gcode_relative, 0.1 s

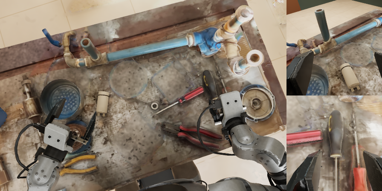R 217 -256 56, 75 -13 -65, -4 -99 15, 53. L 291 133 158, 77 -61 -21, -63 -77 -8, 80. Camera 160 3 761, 19 -6 -98, -30 -95 0

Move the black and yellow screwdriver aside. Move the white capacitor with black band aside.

T1 G91 G1 X0.0 Y0.0 Z0.0 A0.0 B0.0 C0.0 S51.8
T2 G91 G1 X3.1 Y-12.0 Z-3.1 A0.1 B0.4 C0.0 S79.8
